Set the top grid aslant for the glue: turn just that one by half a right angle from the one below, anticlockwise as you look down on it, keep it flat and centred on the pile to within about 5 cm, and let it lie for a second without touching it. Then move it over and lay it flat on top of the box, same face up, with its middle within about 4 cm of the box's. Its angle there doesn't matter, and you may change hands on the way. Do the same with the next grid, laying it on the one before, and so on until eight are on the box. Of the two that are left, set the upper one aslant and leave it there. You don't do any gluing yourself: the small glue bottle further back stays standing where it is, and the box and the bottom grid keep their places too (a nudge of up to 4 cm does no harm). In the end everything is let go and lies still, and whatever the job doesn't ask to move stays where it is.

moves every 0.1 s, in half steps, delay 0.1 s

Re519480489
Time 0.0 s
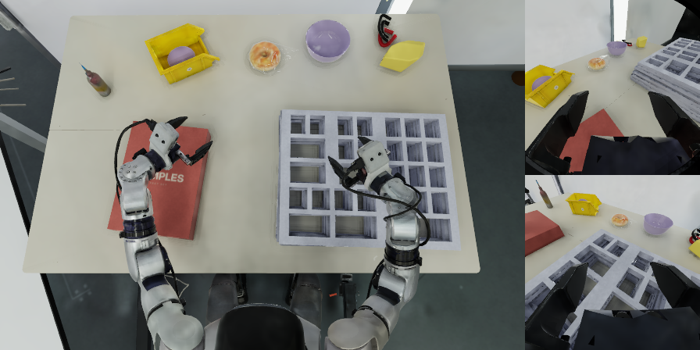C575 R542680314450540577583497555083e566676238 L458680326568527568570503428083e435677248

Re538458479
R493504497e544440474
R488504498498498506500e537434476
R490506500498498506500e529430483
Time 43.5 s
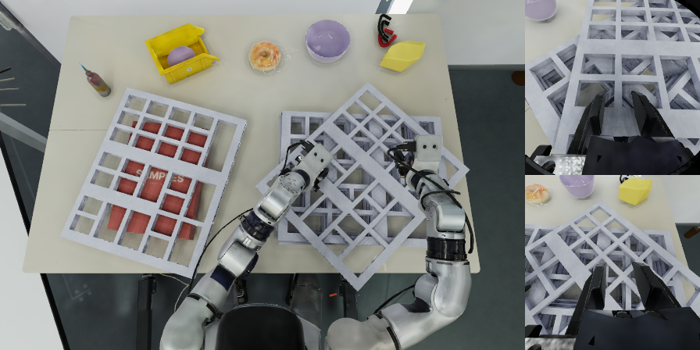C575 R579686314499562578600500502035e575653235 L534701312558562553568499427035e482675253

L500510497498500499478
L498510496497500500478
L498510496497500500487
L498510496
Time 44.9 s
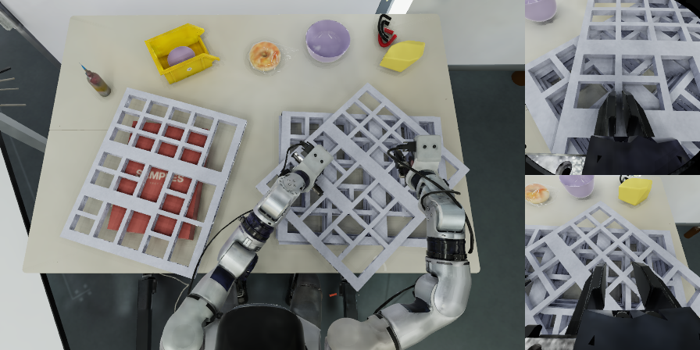C575 R579686314499562578600500502035e575653235 L534702312558562553568499427008e482676253

L469454513500496500493
L448450530503494497493
L443450536505492494493
L444460532505494494493
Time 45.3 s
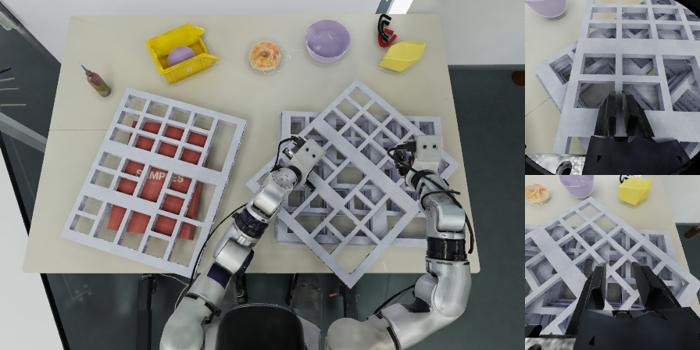C575 R579686314499562578600500502035e575653235 L526699314554566553571500429008e479675255

L440464534506494492493
L437470534508494493493
L440476526505496494493
L439476525507496495493
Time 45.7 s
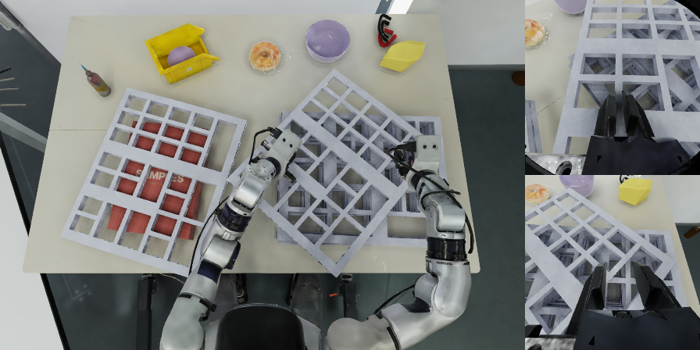C575 R579686314499562578600500502035e575653235 L514697319551565556574499433008e472675257

L440476526507496495493
L436476525507494495493
L437474521508496493493
L433474523509494495493
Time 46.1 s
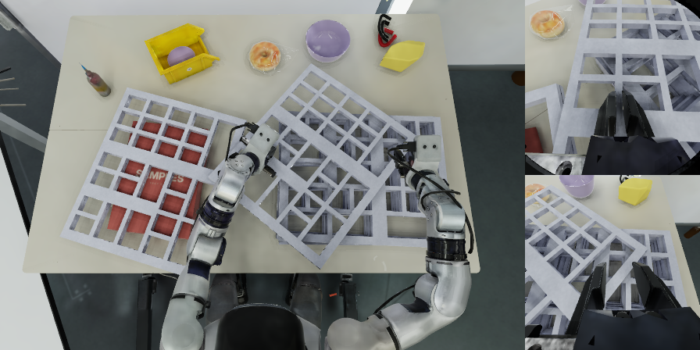C575 R579686314499562578600500502035e575653235 L501698322548566558577499437008e464676258

L432472520509494495493
L434472519509494495493
L435472517509494495493
R483500505 L431470516509494495493
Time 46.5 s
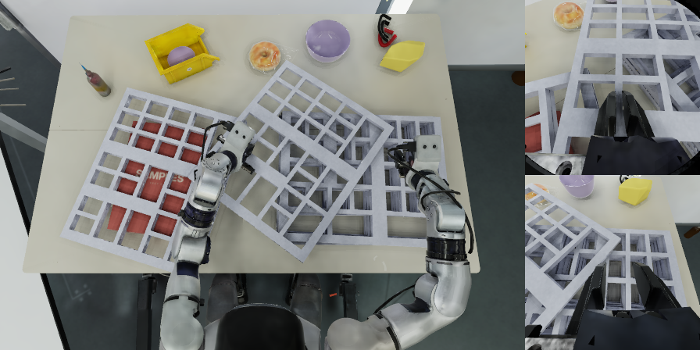C575 R579686314499562578600500502035e575653235 L487698324545566560581499441008e456676257

R468500508499502502500 L428470514511494493493
R458502507 L428470514511494493493
R443506510 L430466510509494495493
R430506513502500501500 L427460508509492495493
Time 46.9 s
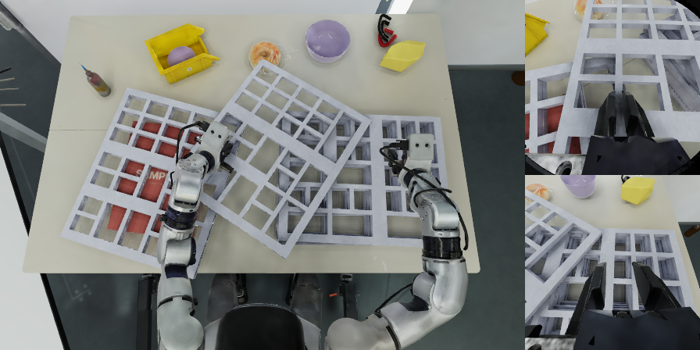C575 R575686315500563578600499500035e574654236 L473698324542566562583499445008e448676255

R428510514 L428460506509492495493
R436524513502502501500 L432458502511494493493
R444542512 L429454499509494495493
R450546511 L432454499511494496493
